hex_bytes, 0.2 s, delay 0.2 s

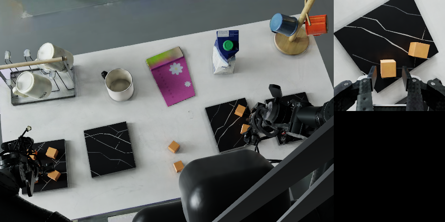R 273 1395 502, -15 97 21, 28 -16 95, 46. L -409 1374 342, -4 97 23, 97 -2 22, 46. Camera 1452, 0 93 37, 100 0 0

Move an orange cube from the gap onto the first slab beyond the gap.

8168137B57FE80B84A77880390A8077C381989678A
